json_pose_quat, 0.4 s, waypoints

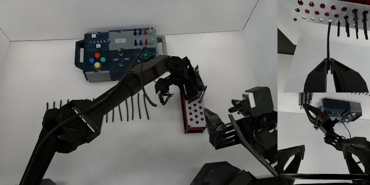R 168 -247 385, 79 22 -57, -23 97 6, 71. L 317 -274 200, -9 -67 -74, 99 -1 -12, 3. Camera -31 -39 931, 43 -2 -90, -9 -100 -2
{"right": {"position": [0.168, -0.247, 0.385], "rotation": [0.456, -0.089, 0.882, 0.080], "gripper": 0.071}, "left": {"position": [0.317, -0.274, 0.200], "rotation": [0.214, 0.646, 0.672, -0.294], "gripper": 0.003}}

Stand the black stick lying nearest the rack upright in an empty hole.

{"right": {"position": [0.168, -0.247, 0.386]}, "left": {"position": [0.317, -0.274, 0.189], "rotation": [0.215, 0.646, 0.671, -0.294], "gripper": 0.000}}
